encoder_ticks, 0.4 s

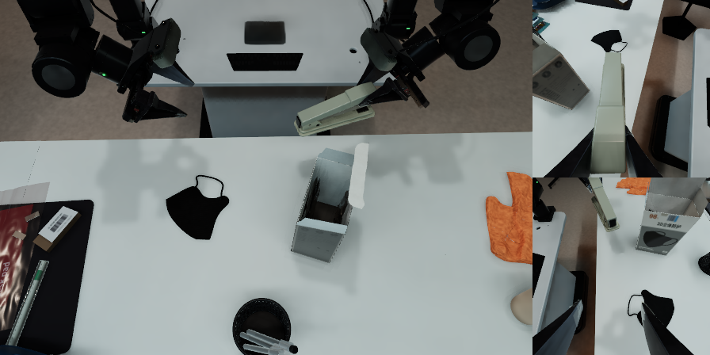R joints 6 93 86 -70 -50 -75, 318 -138 223, 5 78 -63, 100 -7 -2, 63. L joints -1 76 62 -54 45 63, 282 176 181, 24 -71 -66, -95 -32 0, 28. Camera 729 -4 707, -47 0 -88, 1 100 0
2114,3111,3029,1254,1482,1200,63,2038,2909,2752,1435,2558,2769,28

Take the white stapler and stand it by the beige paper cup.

2110,3107,3028,1248,1471,1191,64,2202,2919,2762,1340,2599,2882,0
